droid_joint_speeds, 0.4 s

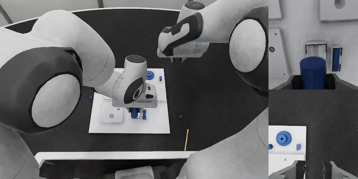R joints -3 8 0 -137 0 145 51, 501 -270 171, 0 0 -100, -15 -99 0, 25. L joints -20 18 -19 -141 -3 145 17, 314 -37 71, -27 5 -96, -16 -99 -1, 31. Camera -11 13 809, 51 -8 -86, -14 -99 0

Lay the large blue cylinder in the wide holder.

[0.00, 0.00, 0.00, 0.00, 0.00, 0.00, 0.00, 0.66, -0.01, 0.04, 0.01, 0.02, 0.02, 0.02, 0.00, 0.74]
